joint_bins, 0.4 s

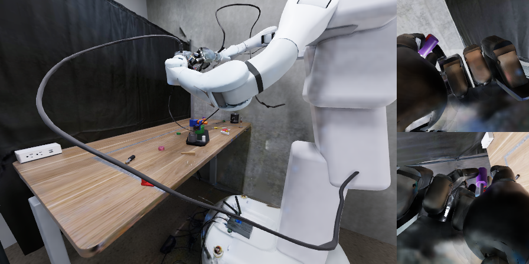R joints 80 -51 -146 -113 -49 -1 -41, 546 15 440, 66 49 -57, 21 -85 -48, 35, tips -24 -139 245, -23 -186 246, -5 -143 145, 21 -138 143, 37 -147 131. L joints 33 41 18 -102 33 -36 4, 551 17 437, 34 -81 -47, 56 -23 79, 13, tips -39 155 227, -40 180 226, -20 155 132, 0 156 130, 15 166 116. Camera 20 779 294, 52 -82 -26, -84 -54 0

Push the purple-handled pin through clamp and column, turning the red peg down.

128 128 128 128 128 128 128 0 133 119 125 131 138 125 128 128 128 128 128 128 128 128 128 128 128 128 128 128 128 128 81 128 128 128 128 128 128 128 128 128 128 128 128 128 128 128
